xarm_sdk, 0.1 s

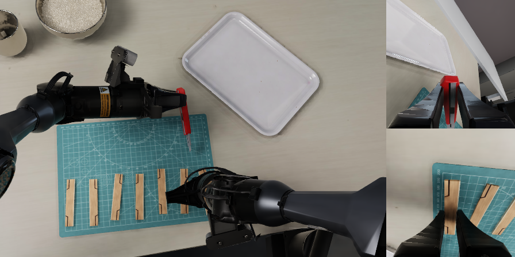R 148 -139 31, 22 -1 -97, -1 100 -1, 14. L 313 -103 95, 1 -97 -25, -60 -20 77, 16. Camera -2 -1 850, 31 -15 -94, -16 -98 10
right.set_servo_cartesian([147.9, -139.5, 30.9, -179.3, 12.8, -179.2])
right.set_gripper_position(118)
left.set_servo_cartesian([313.5, -103.0, 94.5, 107.7, -35.6, -10.2])
left.set_gripper_position(143)

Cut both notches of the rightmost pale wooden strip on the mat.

right.set_servo_cartesian([150.5, -136.2, 37.0, -179.5, 13.3, -202.0])
right.set_gripper_position(0)
left.set_servo_cartesian([345.1, -80.2, 106.3, 110.0, -36.1, -6.1])
left.set_gripper_position(0)
